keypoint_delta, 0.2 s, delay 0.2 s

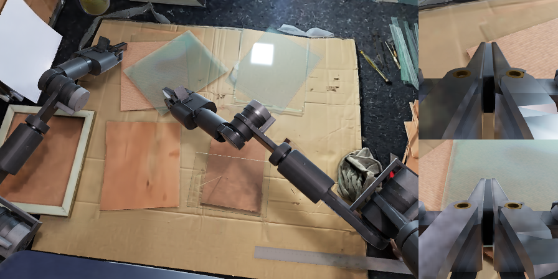R -116 929 599, -50 53 69, 81 0 58, 0. L -260 943 769, 32 57 76, 92 0 -39, 0. Camera 975, 0 90 44, 100 0 0

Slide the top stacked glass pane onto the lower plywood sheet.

R521506504505501503506501502 L499506498501499499501499499
